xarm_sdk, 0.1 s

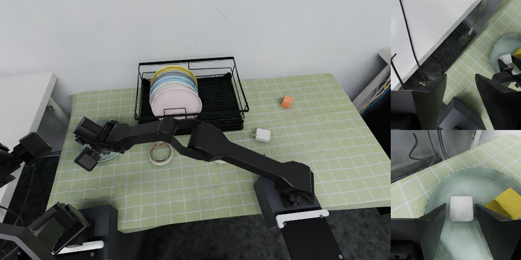R 308 303 26, 43 56 -71, 79 -61 -1, 45. L 164 420 189, 26 22 -94, 62 -79 -1, 44. Camera -125 2 711, 54 -9 -84, -17 -98 -1
right.set_servo_cartesian([308.0, 302.6, 26.1, -179.4, -45.0, 51.9])
right.set_gripper_position(444)
left.set_servo_cartesian([164.4, 419.9, 188.7, -179.5, -19.8, 38.1])
left.set_gripper_position(435)

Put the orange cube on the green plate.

right.set_servo_cartesian([306.0, 300.7, 51.9, -179.4, -45.0, 51.9])
right.set_gripper_position(451)
left.set_servo_cartesian([164.4, 420.1, 188.6, -179.5, -19.8, 38.1])
left.set_gripper_position(443)
